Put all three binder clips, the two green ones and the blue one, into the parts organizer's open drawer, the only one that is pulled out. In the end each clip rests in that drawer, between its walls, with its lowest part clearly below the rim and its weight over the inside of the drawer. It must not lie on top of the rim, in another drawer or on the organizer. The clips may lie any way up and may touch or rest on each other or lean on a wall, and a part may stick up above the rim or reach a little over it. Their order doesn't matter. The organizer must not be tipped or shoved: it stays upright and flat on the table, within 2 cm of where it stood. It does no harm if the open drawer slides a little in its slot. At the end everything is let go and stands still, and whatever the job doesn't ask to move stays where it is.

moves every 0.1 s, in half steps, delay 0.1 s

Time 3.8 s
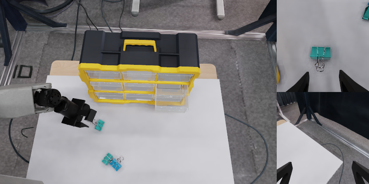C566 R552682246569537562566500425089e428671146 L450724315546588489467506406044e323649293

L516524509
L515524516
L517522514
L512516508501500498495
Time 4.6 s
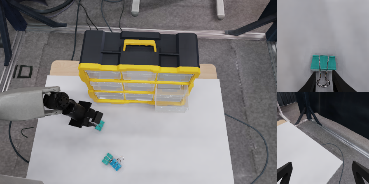C566 R552682246569537562566500425089e428671146 L454731316546588489467506406022e328653292

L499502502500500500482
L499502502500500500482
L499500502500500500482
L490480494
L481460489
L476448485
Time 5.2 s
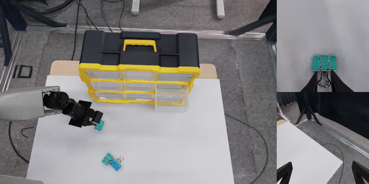C566 R552682246569537562566500425089e428671146 L453729316546588490467506406019e328652292

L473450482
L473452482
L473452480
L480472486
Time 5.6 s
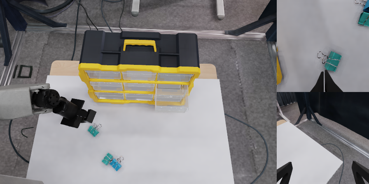C566 R552682246569537562566500425089e428671146 L449719314546588490468507406001e322647292

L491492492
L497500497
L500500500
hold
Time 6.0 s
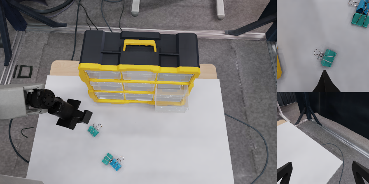C566 R552682246569537562566500425089e428671146 L447716312546588490467507406000e320645293

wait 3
L501500498503514505514
L503500500505530512506
L504496511510536513506
L511490527512536510500
L510492519512536510505
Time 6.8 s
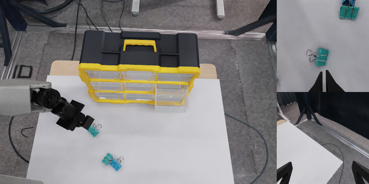C566 R552682246569537562566500425089e428671146 L447717310536592483449504414005e323642304

L509494511511536512500
L511492515512536510505
L514490517513536509500
L514490517513534506505
